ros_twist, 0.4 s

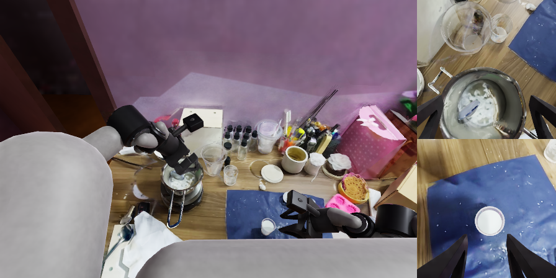R 300 -152 101, 23 65 -72, 94 -34 0, 39. L 456 122 208, 28 -43 -86, -84 -55 1, 89. Base. Camera 63 59 685, 70 0 -71, -1 -100 -1

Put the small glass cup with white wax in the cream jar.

right_twist: {linear: {x: -0.009, y: -0.017, z: -0.009}, angular: {x: 0.02, y: 0.00, z: 0.00}}
right_gripper: {position: 0.040}
left_twist: {linear: {x: 0.001, y: -0.023, z: 0.007}, angular: {x: 0.00, y: 0.01, z: -0.01}}
left_gripper: {position: 0.089}
cmd_vel: {linear: {x: 0.000, y: 0.000}, angular: {z: 0.000}}
